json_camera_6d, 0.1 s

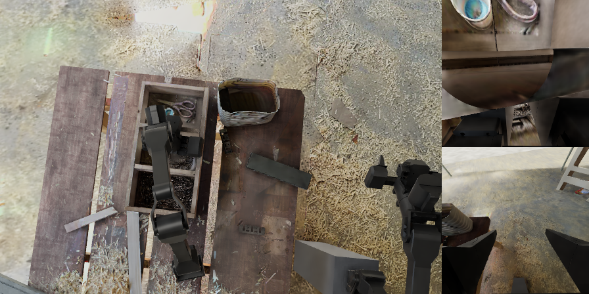R 463 37 1194, 8 -67 74, 99 12 0, 86. L -131 -3 1464, 22 6 97, 97 12 -23, 16. Camera 1480, 1 -13 -99
{"right": {"position": [0.463, 0.037, 1.194], "rotation": [0.090, -0.730, -0.678, 0.993, 0.118, 0.005], "gripper": 0.086}, "left": {"position": [-0.131, -0.003, 1.464], "rotation": [0.131, -0.991, 0.032, 0.966, 0.120, -0.227], "gripper": 0.016}}

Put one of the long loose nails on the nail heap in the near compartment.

{"right": {"position": [0.463, 0.037, 1.194], "rotation": [0.090, -0.728, -0.679, 0.993, 0.118, 0.006], "gripper": 0.086}, "left": {"position": [-0.131, -0.003, 1.466], "rotation": [0.132, -0.991, 0.032, 0.966, 0.121, -0.228], "gripper": 0.018}}
